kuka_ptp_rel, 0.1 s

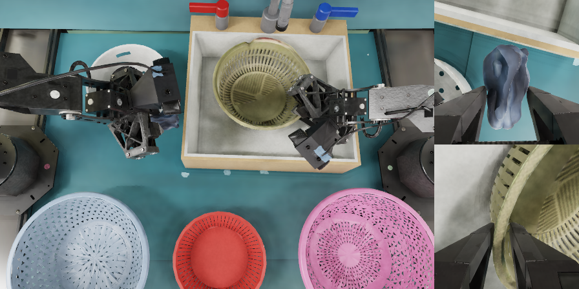R joints -13 -13 51 -24 30 -46, 115 -175 81, 30 34 -89, 56 70 45, 12. L joints 8 -10 36 11 41 -12, 74 117 135, 18 -37 -91, -97 -24 -9, 32. Camera -129 3 677, 28 0 -96, 0 -100 0

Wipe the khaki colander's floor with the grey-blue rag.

R: GRIP(0.0)
L: PTP_REL {A1 1.64, A2 2.51, A3 -3.72, A4 -2.96, A5 1.87, A6 6.45}
L: GRIP(0.0)
